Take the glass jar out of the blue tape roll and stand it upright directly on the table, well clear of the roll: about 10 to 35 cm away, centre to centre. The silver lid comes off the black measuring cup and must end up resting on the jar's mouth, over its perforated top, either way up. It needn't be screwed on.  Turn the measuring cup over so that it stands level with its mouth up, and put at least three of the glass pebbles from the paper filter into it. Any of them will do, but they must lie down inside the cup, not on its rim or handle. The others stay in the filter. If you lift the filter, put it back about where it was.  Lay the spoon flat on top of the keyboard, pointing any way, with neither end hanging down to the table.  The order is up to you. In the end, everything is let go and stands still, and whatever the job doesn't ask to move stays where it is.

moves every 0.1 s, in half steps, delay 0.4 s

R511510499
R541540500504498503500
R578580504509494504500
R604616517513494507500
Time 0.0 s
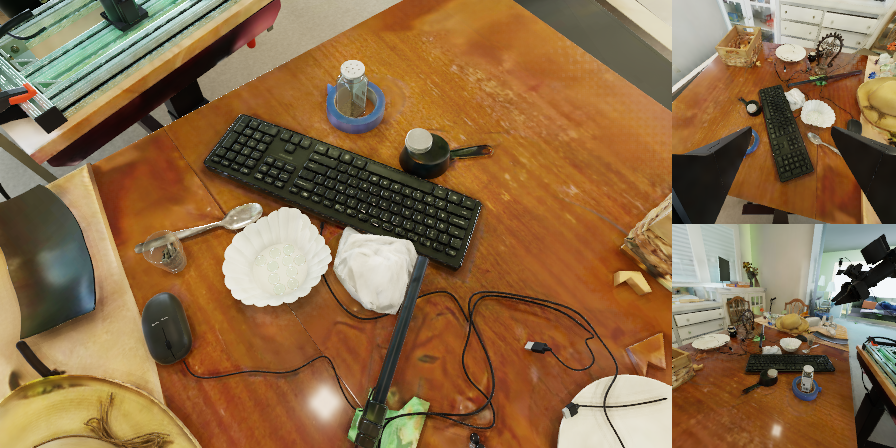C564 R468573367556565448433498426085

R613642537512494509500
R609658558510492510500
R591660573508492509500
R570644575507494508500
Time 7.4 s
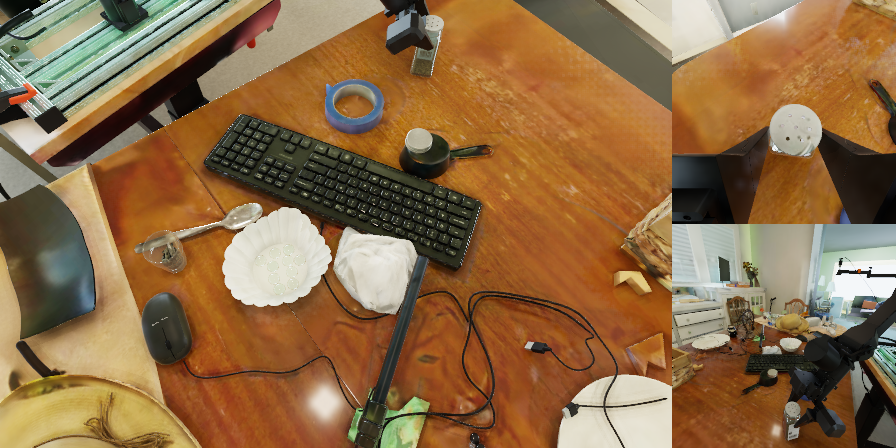C564 R542640411564577492488500401054

hold
R496490500
R492478502
R489470501
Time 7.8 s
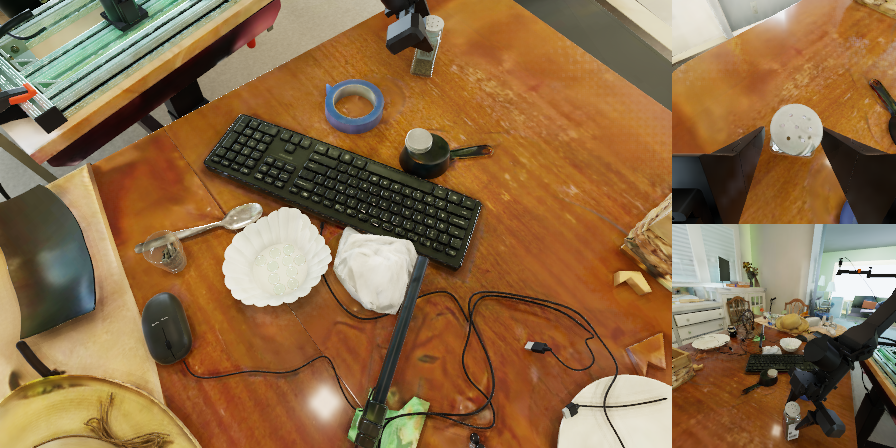C564 R542640411563577492488500401057

R489472501
R491472500
R491472500
R493478499
R494476501
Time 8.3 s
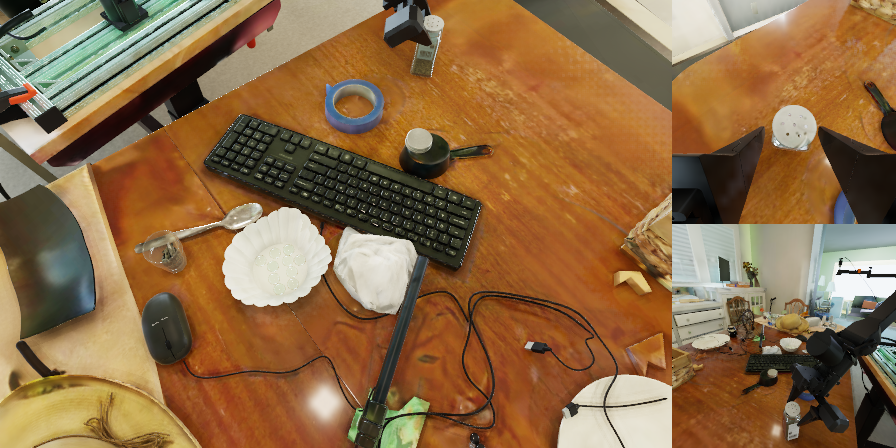C564 R541636412563577492488500401057

R492476502
R492470502
R491470500
R491470500
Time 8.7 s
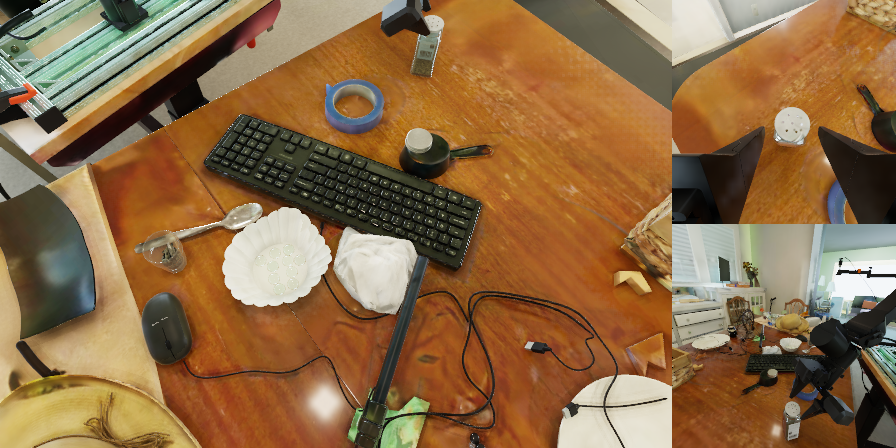C564 R539631412563577492488500401057

R489470501
R493478499
R497490499
hold
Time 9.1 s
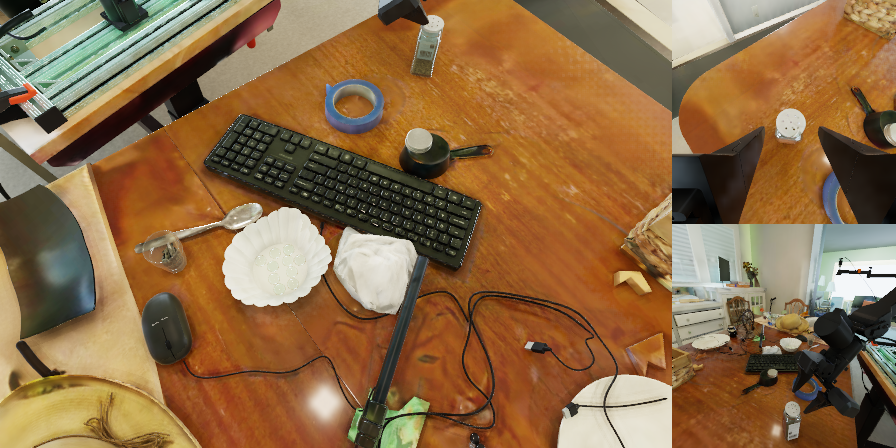C564 R538625412563577492488500401057

hold
hold
R504508470500506500500
R508534392500520500500
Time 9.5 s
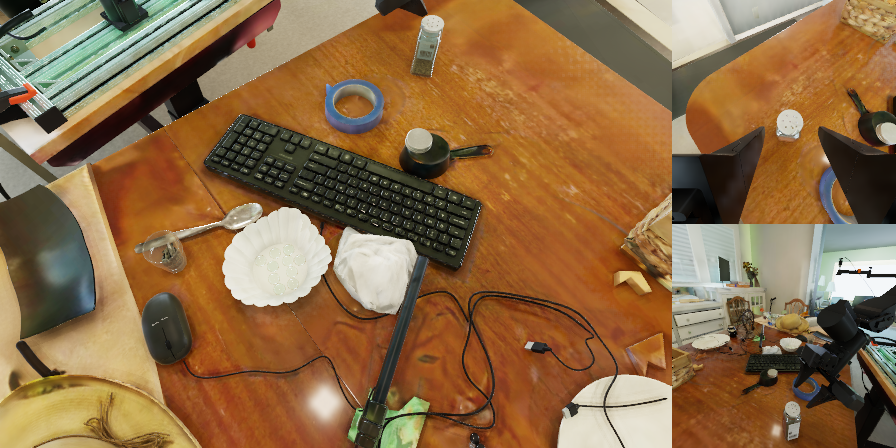C564 R537622412563577492488500401057

R502564304500538500500
R483584257500548500500
R461582272500544500500
R463556344499530498500
R483524436500512500500
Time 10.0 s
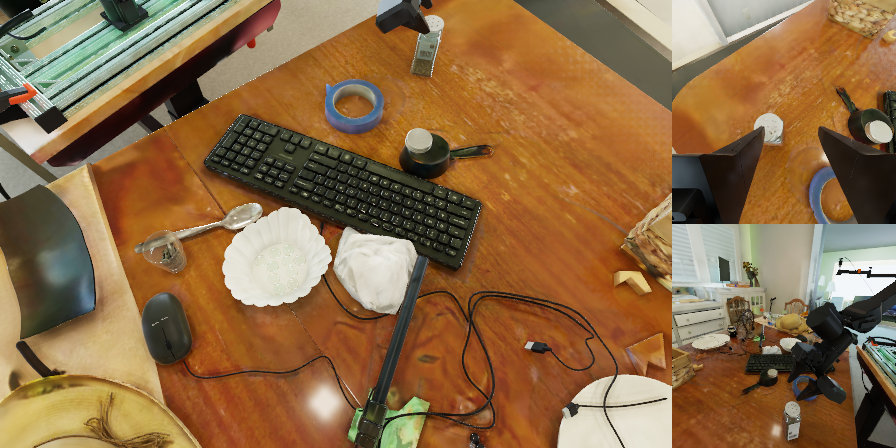C564 R538626399562577487479500402057

R501504493
R504500503
hold
hold
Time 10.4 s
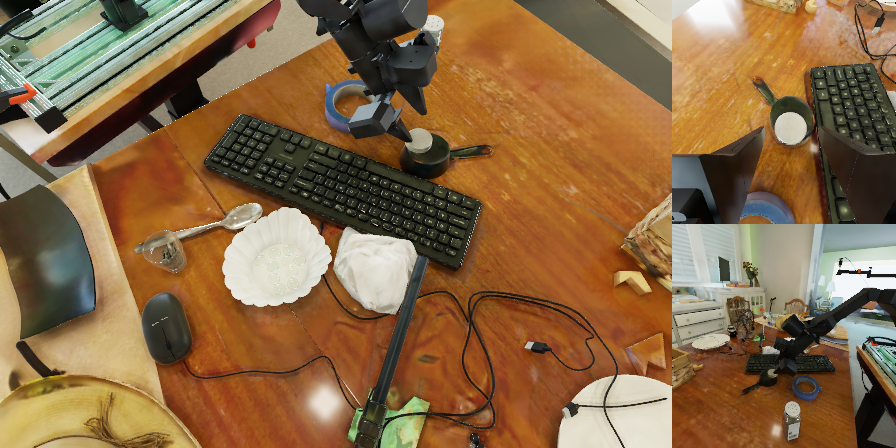C564 R531640360556577471454500411057

hold
hold
R503510501
R506518499
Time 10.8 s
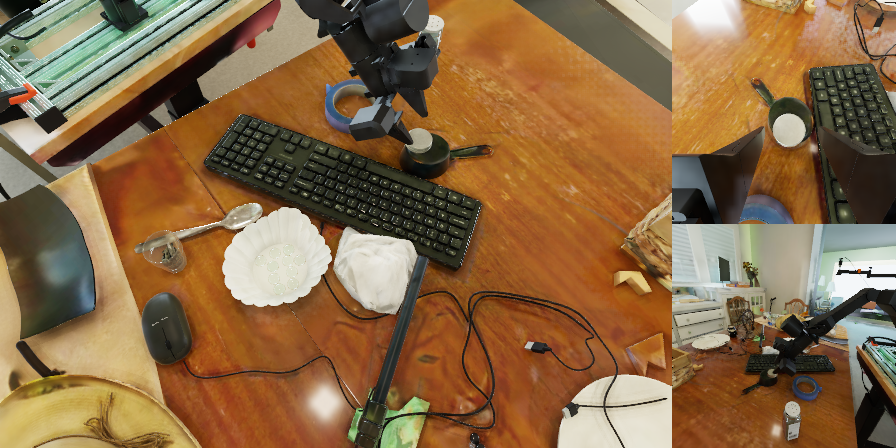C564 R532640360556577471454500411057

R506522499
R506518499
R506516499
R506516499
R503514498500500500495
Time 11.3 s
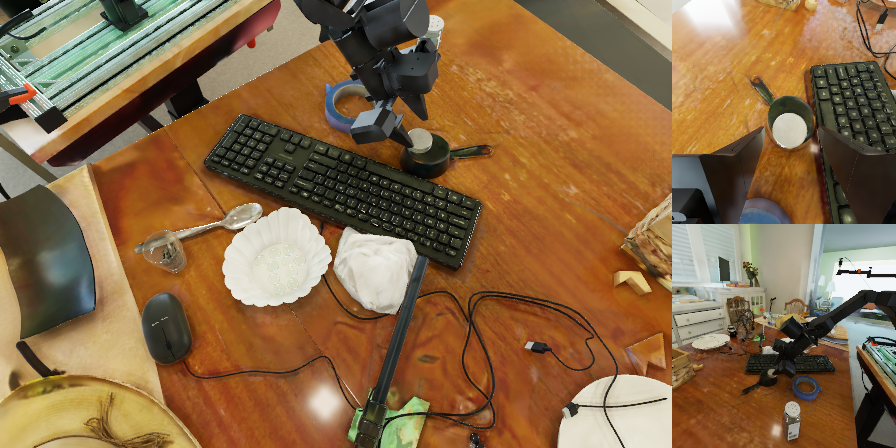C564 R532643360556577471454500411057

R502510499500500500495
R500504500500500500492
R500500500500500500492
R498502501500500500492
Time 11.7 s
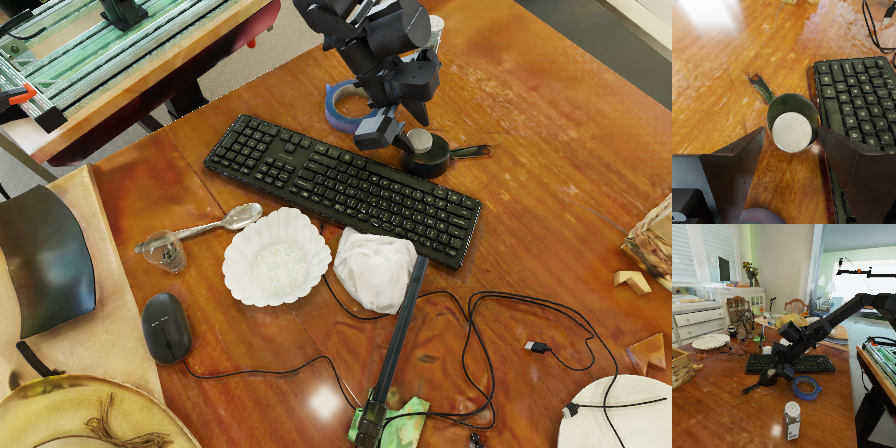C564 R533646360556577471454500411056

R500500500500500500492
R500500500500500500495
R500500500500500500492
R500500500500500500492
